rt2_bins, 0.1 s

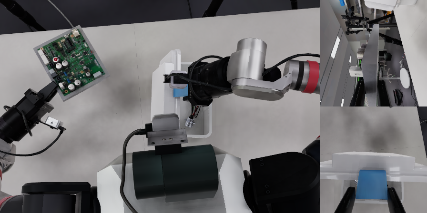R 273 -86 271, 6 49 -87, 99 -10 1, 48. L 329 311 211, 64 -77 -1, 0 1 -100, 16. Camera 85 14 1212, 15 -1 -99, -10 -100 0

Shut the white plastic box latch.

0 128 124 126 126 128 129 119 128 128 128 128 128 128 255
